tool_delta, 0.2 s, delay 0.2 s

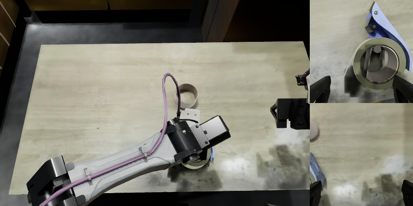R 347 555 221, -3 88 47, 100 2 2, 89. L 88 691 170, 12 95 28, 98 -8 -16, 70. Camera 818, 0 92 40, 100 0 0

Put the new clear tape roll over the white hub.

R500500500500500500501 L504497451500500499520
